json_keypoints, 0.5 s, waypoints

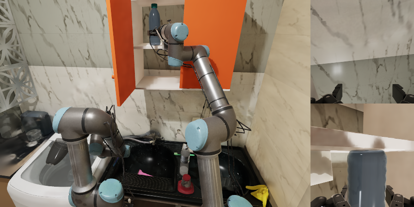R 524 163 976, 86 50 -2, -50 86 -2, 66. L 406 527 507, 84 24 48, -25 97 -5, 88. Camera -545 1 996, 90 14 -41, 15 -99 0
{"right": {"points": [420.1, 102.6, 979.0, 545.3, 126.0, 977.3, 502.1, 200.0, 975.4]}, "left": {"points": [305.4, 497.7, 449.2, 392.8, 578.9, 504.4, 420.1, 475.0, 509.4]}}

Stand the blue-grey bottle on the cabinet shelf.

{"right": {"points": [421.2, 102.6, 978.1, 537.9, 140.7, 976.3, 511.8, 185.4, 975.1]}, "left": {"points": [305.5, 497.8, 448.9, 392.9, 579.0, 504.2, 420.1, 475.0, 509.2]}}
